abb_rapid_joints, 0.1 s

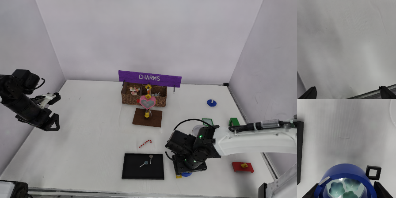R joints 63 91 51 -43 12 52, 158 -164 50, 24 3 -97, 18 -98 2, 68. L joints -3 72 65 -68 5 16, 249 375 178, 24 -8 -97, -33 -94 0, 84. Camera -163 -11 691, 75 0 -67, 2 -100 2
T_ROB_R: MoveAbsJ [63.3,90.8,50.8,-42.6,11.9,51.8], vmax, fine, tool0;
T_ROB_R: g_MoveTo 67.7;
T_ROB_L: MoveAbsJ [-3.0,71.8,64.5,-68.3,4.6,15.8], vmax, fine, tool0;
T_ROB_L: g_MoveTo 83.5;

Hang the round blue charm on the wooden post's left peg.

T_ROB_R: MoveAbsJ [63.3,90.1,51.4,-42.8,11.6,51.8], vmax, fine, tool0;
T_ROB_R: g_MoveTo 54.5;
T_ROB_L: g_MoveTo 84.0;
